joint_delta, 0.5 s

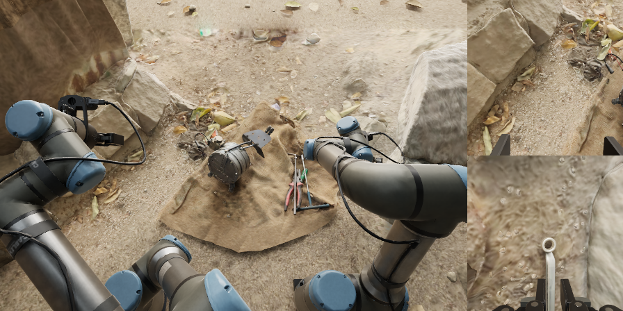R joints -92 -110 -113 -60 57 19, 470 -600 80, -19 -56 -81, -24 -77 59, 17. L joints -45 -54 -110 -86 71 41, 374 355 454, 49 -1 -87, -1 -100 0, 87. Camera -112 -24 1110, 55 0 -83, -1 -100 -1

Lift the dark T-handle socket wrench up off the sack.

R525564550372506529501
